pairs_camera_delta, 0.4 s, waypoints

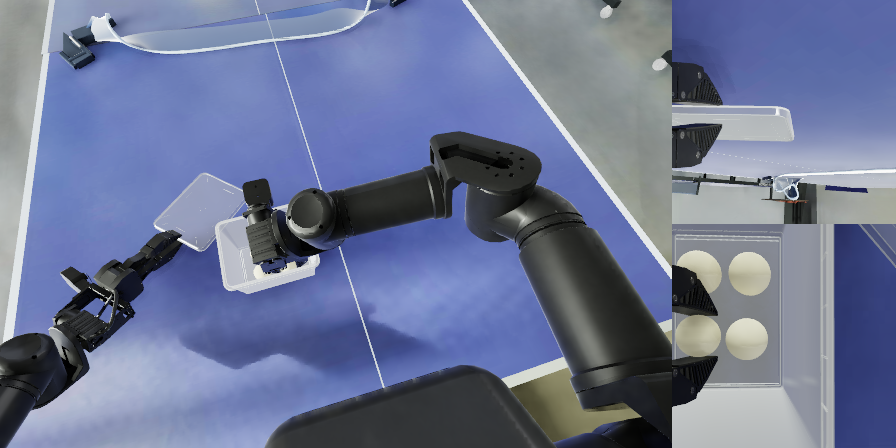R -114 94 753, -3 33 94, 96 -26 12, 39. L -387 36 771, 44 -59 68, 17 -69 -71, 17. Camera 747, 0 -42 -91

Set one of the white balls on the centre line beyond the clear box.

R: position x=+1 y=-7 z=-22 rotation rx=+0.0 ry=+0.1 rz=-0.1 grip=-4 | L: position x=+2 y=+2 z=+12 rotation rx=-12.9 ry=-6.0 rz=+3.1 grip=-2
